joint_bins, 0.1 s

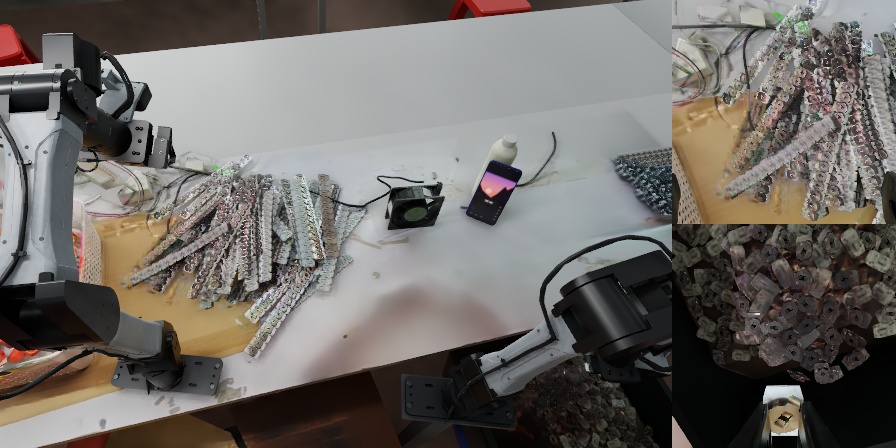R joints -70 104 53 -33 2 20, 99 -577 -8, 0 -12 -99, -100 1 -1, 16. L joints 12 77 99 -83 6 11, 280 321 323, 49 0 -87, 0 -100 0, 98. Camera -192 -39 842, 57 3 -82, 8 -100 3

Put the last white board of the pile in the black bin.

126 139 135 133 129 126 27 128 128 128 128 128 128 255
